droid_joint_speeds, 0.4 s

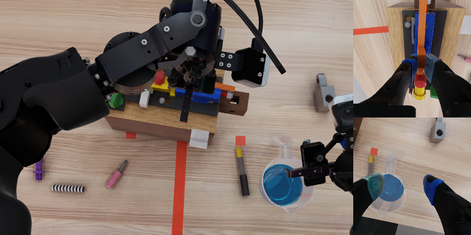R joints -12 60 -7 120 52 -17 -59, 259 -221 180, 48 8 -87, 22 -97 4, 49. L joints -76 -5 82 63 -65 -40 80, 346 -18 205, 8 -7 -99, -99 13 -9, 8. Camera 128 1 819, 24 1 -97, 6 -100 0

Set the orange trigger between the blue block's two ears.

[0.00, 0.00, 0.00, 0.00, 0.00, 0.00, 0.00, 0.47, -0.03, -0.01, 0.00, 0.06, -0.12, 0.02, 0.11, 1.00]
